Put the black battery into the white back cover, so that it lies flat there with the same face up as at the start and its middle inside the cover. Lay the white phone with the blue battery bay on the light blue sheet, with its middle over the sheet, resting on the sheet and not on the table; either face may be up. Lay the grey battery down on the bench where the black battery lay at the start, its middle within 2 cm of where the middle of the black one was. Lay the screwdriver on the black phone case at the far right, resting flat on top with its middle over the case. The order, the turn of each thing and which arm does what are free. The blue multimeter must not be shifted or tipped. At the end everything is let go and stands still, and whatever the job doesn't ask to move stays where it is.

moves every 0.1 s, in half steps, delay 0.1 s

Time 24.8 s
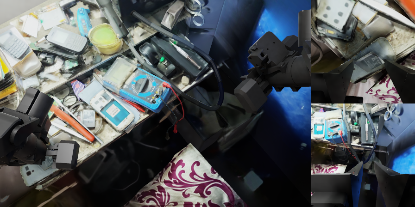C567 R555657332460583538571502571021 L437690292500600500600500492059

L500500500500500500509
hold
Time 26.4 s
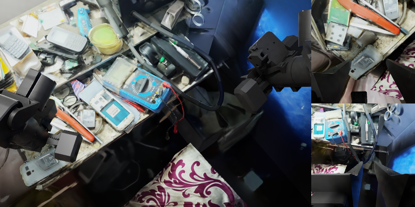C567 R555657332460583538571502571021 L442680299502600503595499470069

L556496576512568496500
L552496570510564495500
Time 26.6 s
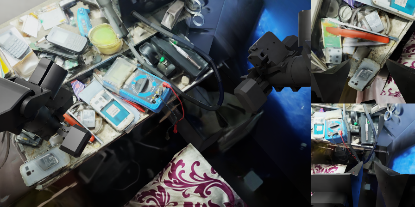C567 R555657332460583538571502571021 L448680307504600506586499448069

L548496564510558495500
L538508551508546497500
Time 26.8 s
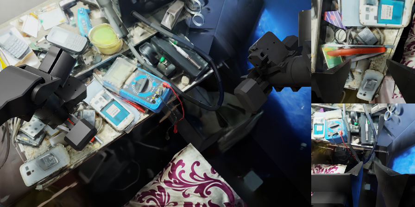C567 R555657332460583538571502571021 L453680314508599508572500431069

L531520540505536498500
L519524523503518499500
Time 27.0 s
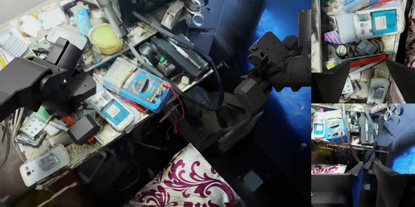C567 R555657332460583538571502571021 L457682319511599508559500419069

L509520510
L502512501
